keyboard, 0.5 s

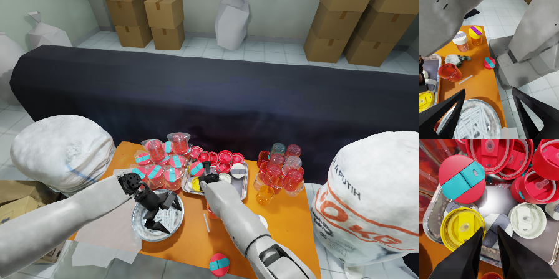R -11 900 488, -8 87 50, 99 -1 17, 28. L -135 709 231, 65 67 -35, -36 -13 -92, 89. Base. Camera 965, 0 75 66, 100 0 0

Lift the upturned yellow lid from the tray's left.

R> a7 f9 w1 x28
